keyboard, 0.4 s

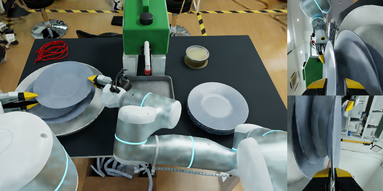R -208 733 676, -86 19 47, -22 -97 -1, 5. L -413 743 581, 89 20 41, -17 98 -11, 29. Camera 845, 1 78 63, 100 -1 0

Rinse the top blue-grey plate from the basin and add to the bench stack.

R> x5 L> d6 f1 w2 x1
